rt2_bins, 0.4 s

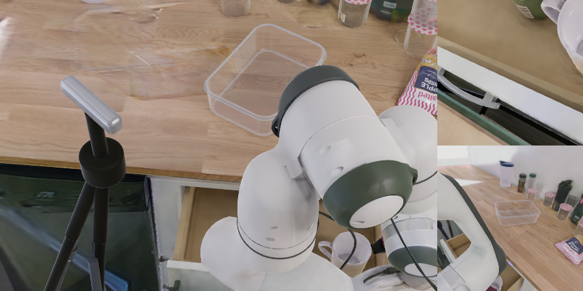R 119 -179 -86, 4 47 -88, 44 -80 -40, 0. Camera -571 47 1235, 63 5 -78, 7 -100 0

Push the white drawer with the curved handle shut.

0 157 127 129 130 144 81 255
